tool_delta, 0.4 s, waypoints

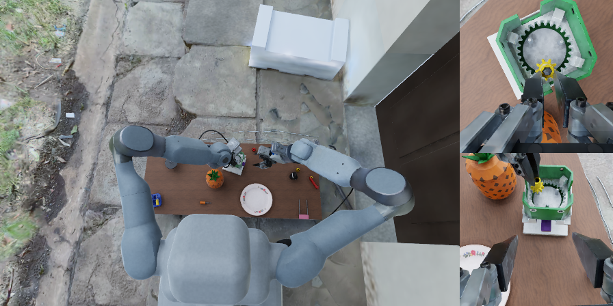R 120 1177 351, -56 82 13, 22 0 98, 54. L 10 1239 365, 18 96 19, 74 0 -68, 12. Camera 1529, 0 95 31, 100 0 0

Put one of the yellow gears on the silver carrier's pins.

R500500500500500500501 L498499506500500500488
